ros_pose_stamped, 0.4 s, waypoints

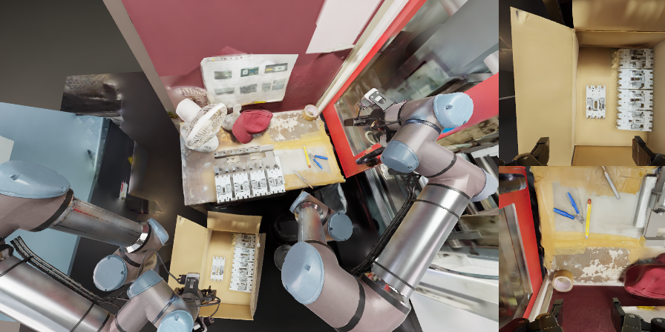R 381 -516 415, 48 0 -87, -1 100 -1, 54. L -130 170 123, 0 0 -100, -25 -97 0, 88. Camera 76 -3 974, 31 -14 -94, -17 -98 8
right_pose: {position: {x: 0.3808, y: -0.5163, z: 0.4152}, orientation: {x: -0.008, y: 0.968, z: -0.004, w: 0.250}}
right_gripper: {position: 0.0542}
left_pose: {position: {x: -0.1304, y: 0.1698, z: 0.1226}, orientation: {x: 0.992, y: -0.126, z: 0.001, w: 0.001}}
left_gripper: {position: 0.0876}

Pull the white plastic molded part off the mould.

right_pose: {position: {x: 0.2709, y: -0.5594, z: 0.4122}, orientation: {x: 0.196, y: 0.954, z: -0.077, w: 0.213}}
left_pose: {position: {x: -0.1311, y: 0.1696, z: 0.1224}, orientation: {x: 0.992, y: -0.126, z: 0.001, w: 0.000}}
